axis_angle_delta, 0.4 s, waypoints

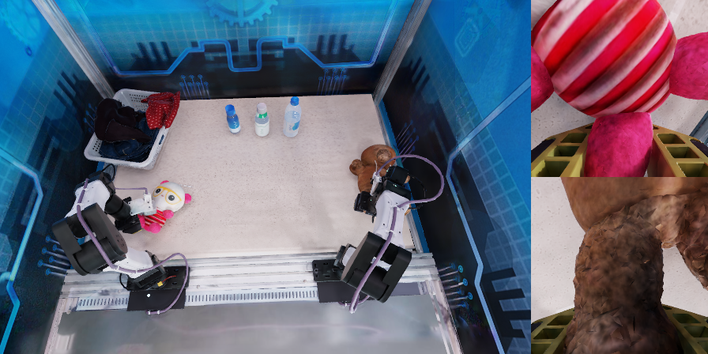R 186 -411 68, 22 -7 -97, -33 -95 0, 51. L 180 391 44, -9 -13 -99, -91 -38 14, 32. Camera -144 -49 978, 46 -1 -89, -5 -100 -1

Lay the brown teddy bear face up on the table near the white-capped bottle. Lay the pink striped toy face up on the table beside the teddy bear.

right position: 0.4 2.2 6.4; rotation: -0.32 0.19 0.93 0.4; gripper: 1.0
left position: 1.2 -2.0 6.1; rotation: 0.04 -0.83 -0.55 0.9; gripper: 0.0
